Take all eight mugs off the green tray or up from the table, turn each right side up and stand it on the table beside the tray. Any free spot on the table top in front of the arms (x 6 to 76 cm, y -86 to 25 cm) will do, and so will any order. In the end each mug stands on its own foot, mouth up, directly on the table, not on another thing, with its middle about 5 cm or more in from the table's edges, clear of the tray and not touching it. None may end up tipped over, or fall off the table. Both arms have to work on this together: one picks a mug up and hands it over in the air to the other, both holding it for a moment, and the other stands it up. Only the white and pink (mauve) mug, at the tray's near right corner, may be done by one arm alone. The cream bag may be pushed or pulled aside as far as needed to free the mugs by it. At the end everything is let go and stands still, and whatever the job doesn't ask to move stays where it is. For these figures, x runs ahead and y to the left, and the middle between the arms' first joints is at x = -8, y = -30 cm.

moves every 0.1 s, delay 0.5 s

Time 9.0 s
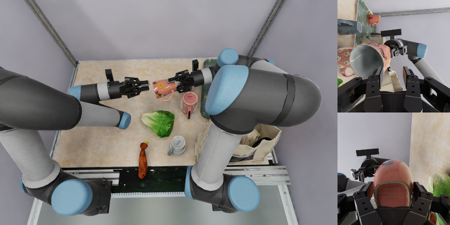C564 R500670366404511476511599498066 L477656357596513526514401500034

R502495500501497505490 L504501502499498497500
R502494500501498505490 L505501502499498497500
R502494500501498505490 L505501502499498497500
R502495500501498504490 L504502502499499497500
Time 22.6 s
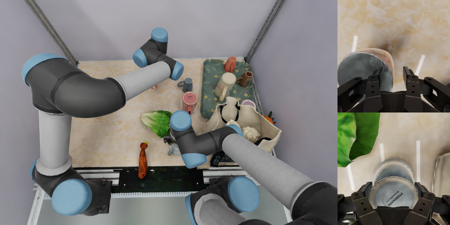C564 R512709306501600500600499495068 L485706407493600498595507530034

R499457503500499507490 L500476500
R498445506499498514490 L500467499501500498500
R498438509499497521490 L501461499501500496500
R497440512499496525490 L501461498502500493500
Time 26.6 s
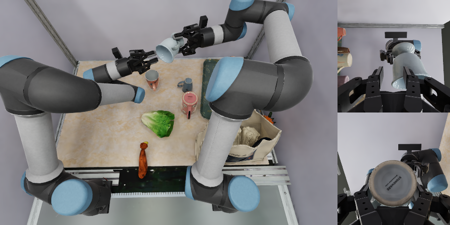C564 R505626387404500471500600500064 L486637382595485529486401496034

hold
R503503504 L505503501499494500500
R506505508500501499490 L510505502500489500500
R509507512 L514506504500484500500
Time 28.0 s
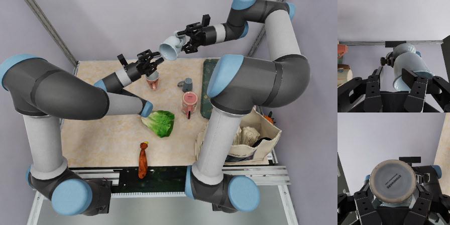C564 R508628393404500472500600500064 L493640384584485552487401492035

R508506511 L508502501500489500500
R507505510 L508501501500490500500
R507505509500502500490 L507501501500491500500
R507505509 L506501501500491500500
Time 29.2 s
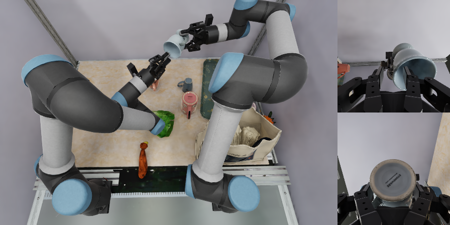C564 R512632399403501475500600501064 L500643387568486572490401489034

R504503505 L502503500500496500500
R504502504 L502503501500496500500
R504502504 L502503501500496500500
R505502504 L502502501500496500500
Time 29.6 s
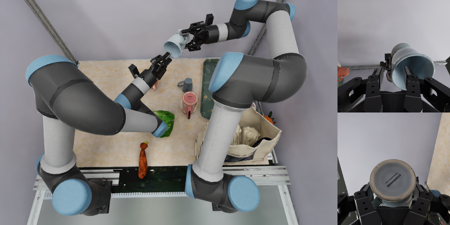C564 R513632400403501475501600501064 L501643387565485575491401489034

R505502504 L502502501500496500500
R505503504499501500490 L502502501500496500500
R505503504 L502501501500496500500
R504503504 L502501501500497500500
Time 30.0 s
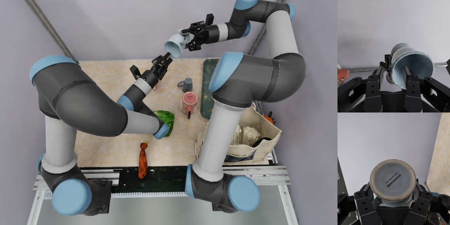C564 R513633401403501475501600501064 L502644387562485577491401488034

R504502503
R503502503
R503501502
R503501502
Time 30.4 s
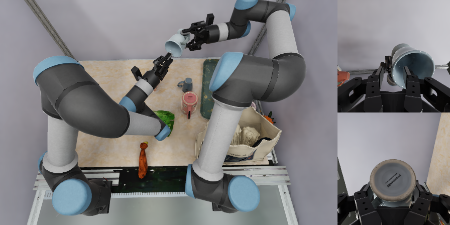C564 R513633402403501475501600501064 L503644387560486579492401488034

R502501502
R502500501
hold
hold
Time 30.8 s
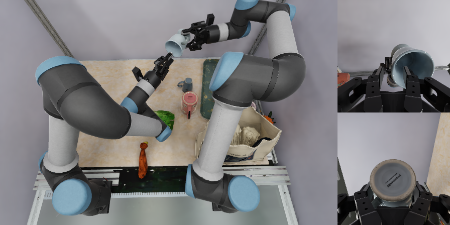C564 R514634402403501476501600500064 L503644387558486580492401488034

hold
hold
hold
L504499504501497501500
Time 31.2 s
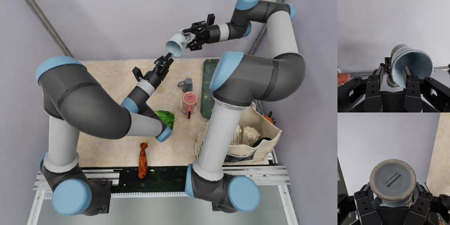C564 R514634403403501476501600500064 L503644387558486580492401488034

L508499508502494502500
L512498512503492503500
L515498515504490504500
L514498514504491504500
L514498515503493503500
L513498516502496502500
L513497518
L513497519
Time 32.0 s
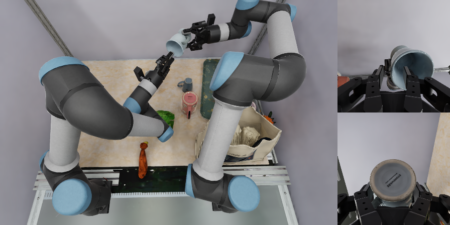C564 R515634403403501476501600500064 L505644390555485582494401486034

L510498515500499500486
L506499511500499500486
L503500507500499500480
L501500504500500500480
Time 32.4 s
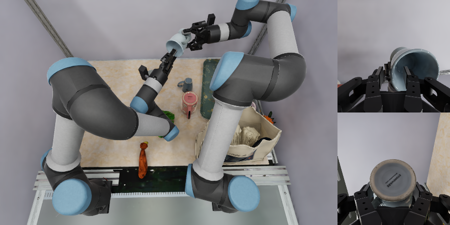C564 R515634403403501476501600500064 L508643394550484585497401483034

L499500502500500500482
L499500502500500501488
L499501501500500501483
L499501501500500500485
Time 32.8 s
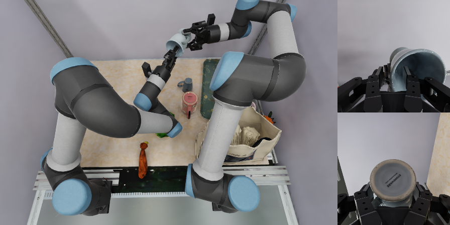C564 R515634403403501476501600500064 L511643397550484585497402483023

L499500500500500500489
L499500500500500500490
R500500500500500500521 L499500500500500500490
R500500500500500500521
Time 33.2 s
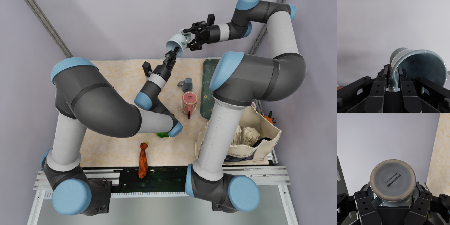C564 R515634403403501476501600500064 L510643397550484585498402483011

R500500501500500500521
R500500501500500500521
R503503505501500500516 L496502496499500500491
R506506510501499499500 L494505493499500501491
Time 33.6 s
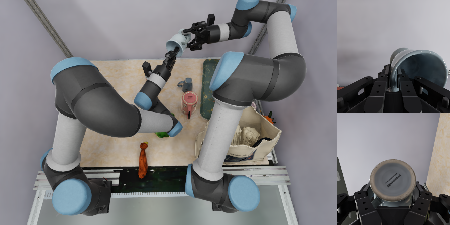C564 R515634403403501476501600500064 L510643397550484585498402483011

R509510514502499498500 L491507490498500501491
R512513517502498498500 L490508487
R513514517502498498500 L490507487498500500491
R512516514504497496500 L489509490496500502491
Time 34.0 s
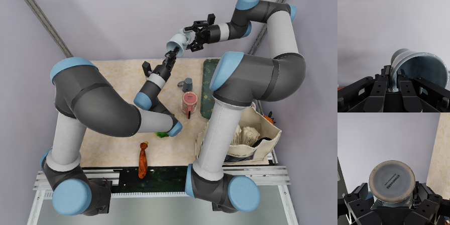C564 R514634403403501476501600500085 L510643397550484585498402483009

R511517511505496495500 L488511494493500503491
R510518508507495493500 L486513498491500505491
R509518506507495493500 L486513500491500505491
R507519504508494492500 L485513503490500506491
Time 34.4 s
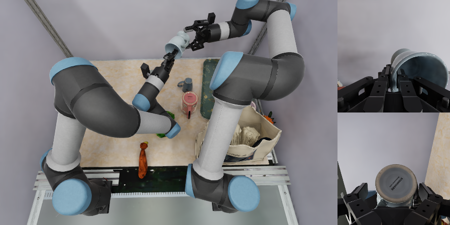C564 R516635406403502475502600502085 L508646395550486585499401485009

R506520502509494491500 L485514505489500506491
R505520500509493491500 L485514507488500506491
R504520498510493490500 L485514508488500507491
R503516498509494492500 L488512507490501506491
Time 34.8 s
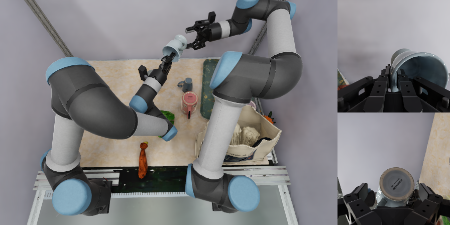C564 R518638408405508471506600507085 L505649394550493586502400490009

R503516498509493492500 L488512508490501506491
R502515497509493492500 L487512508490501506491
R502516497509493491500 L486513508489500506491
R502516497509493491500 L486513508488500506491
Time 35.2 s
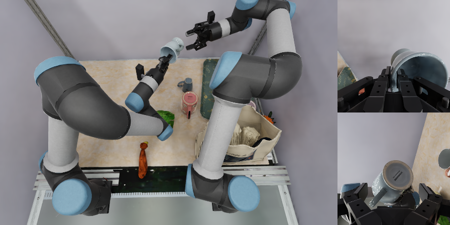C564 R519643408407518467513598516085 L501654396550505586509400501009

R503517497510493490489 L486514508488500506491
R503517497510493490489 L486514509488500507491
R503518497510492490489 L485514509488500507491
R503517497510492491490 L485514509488500507491
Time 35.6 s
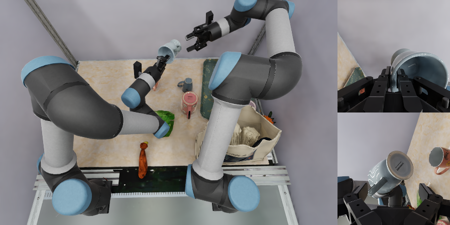C564 R520647407411527463518595524085 L498657398550516585514401510009

R503517497510492491500 L485514509488500507491
R503517497510492491500 L486513509488500507491
R503517497510492490500 L486513509488500507491
R503517497510493490500 L487512509488500506491
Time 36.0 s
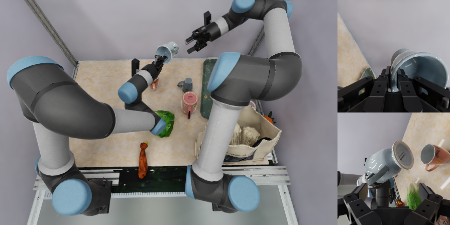C564 R520650406415535461523592532075 L495661400549526583519404519009

R503517497510493490500 L486511510488500506491
R503517497510493490500 L486511510488500506491
R503518497510492490500 L486511510489500506491
R503517497510492491500 L487511510489500506491
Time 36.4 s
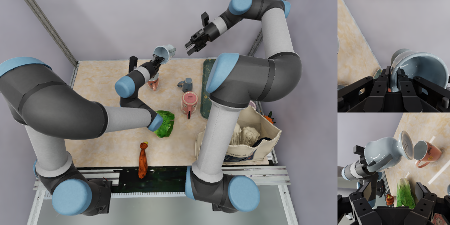C564 R521654405421545458527587542074 L491666402546538580525408529009

R503517497510492491500 L487511510489500506491
R503517497510492491500 L487511510489500507491
R503517497510493490500 L487511510488500507491
R503517497510493490500 L487511510489501507491
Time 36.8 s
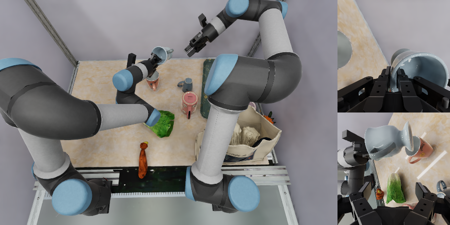C564 R522659404428556458532579552074 L487671405543550575531414540009

R503517497510493490500 L487511510489501507491
R503517497510492490500 L486511510489501507491
R503517497510492491500 L486511510488500507491
R503517497510492491500 L487510510489500506491
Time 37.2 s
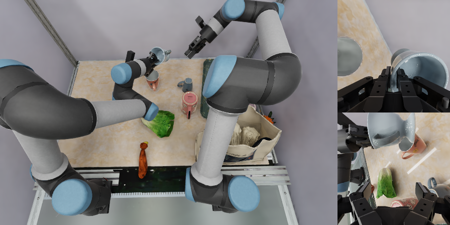C564 R523663404436565459534572561074 L483675407540560569535420549009

R503517497510492491500 L487510510489500506491
R503517497510492491500 L487511510489500506491
R503517497510492490500 L487512511488500507491
R503517498510493490500 L487513510488500507491
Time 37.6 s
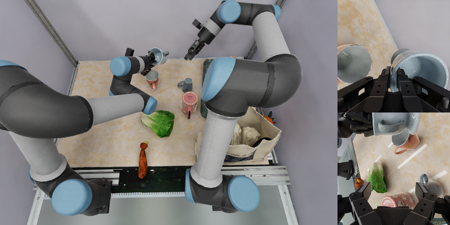C564 R523666403443572460535565568074 L480678409537568563540427556009

R503517498510493490500 L487514510488500507491
R503517498510493491500 L486514510488500507491
R503517497510492491500 L486515510488500507491
R503516497510492491500 L487514510488501507491
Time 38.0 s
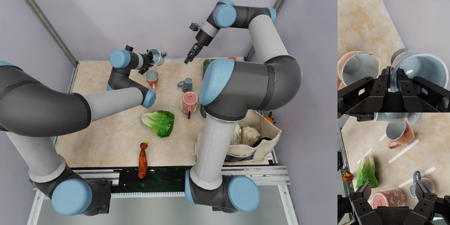C564 R524670402451579463535556575074 L476682411533576556543435563009

R503516497510492491500 L487515511488501507491
R503517497510492490500 L487515511488501507491
R503517498510492490500 L487515511488500507491
R503517498510492490500 L487515510488500507491
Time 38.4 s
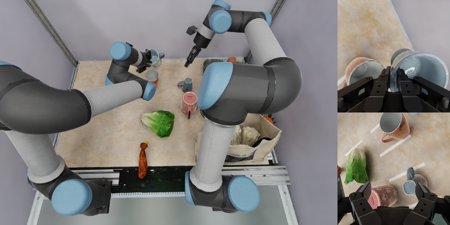C564 R525674401460585467534547581074 L472686414528583548547445569009

R503516498510492491500 L487515510488500507491
R503516498510492491500 L486515510488500507491
R503516497510492491500 L486515510488500508491
R503516497510493491500 L487514510489500507491
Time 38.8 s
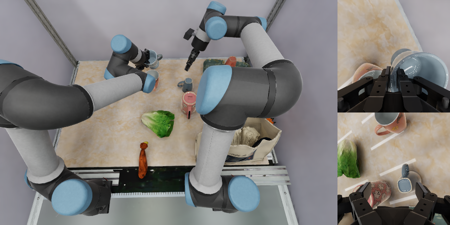C564 R526679401470591473531536588074 L468690416523590537550457575009

R502513498508494493500 L490511508491500506491
R502512498507495493500 L492511507493500505491
R502511499507495494500 L493511506493500504491
R502511499507495494500 L494511506494501504491
